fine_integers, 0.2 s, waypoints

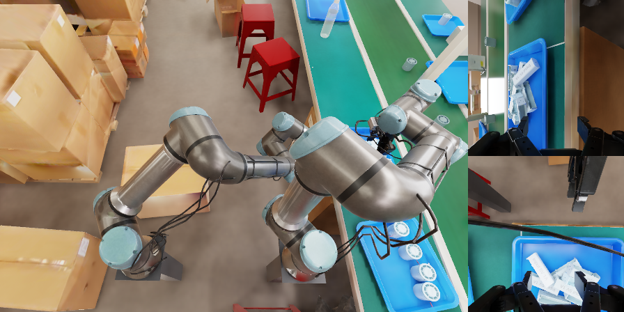R 403 -597 198, 0 0 -100, 100 3 0, 64. L 456 -454 87, 0 -77 -64, -1 64 -77, 73. Camera -130 -31 1015, 50 -1 -86, 1 -100 2
40298,-59724,19791,-21837,-22555,18,6415,45632,-45398,8721,-137,28428,-13357,7316

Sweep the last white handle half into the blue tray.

40292,-59742,19775,-21837,-22559,24,6376,45596,-43590,10548,-149,28435,-13326,7997
